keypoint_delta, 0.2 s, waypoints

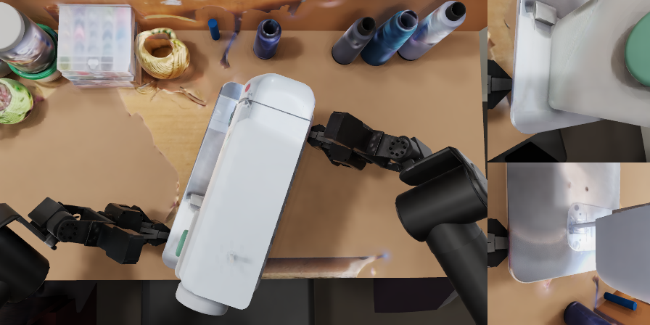R 165 800 103, -59 76 26, 35 -4 94, 0. L -123 808 -88, 69 71 -17, -27 4 -96, 0. Camera 854, 4 100 6, 100 -4 0

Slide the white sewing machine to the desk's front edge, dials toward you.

R481485515490491500488490501 L520491483507493503505494503
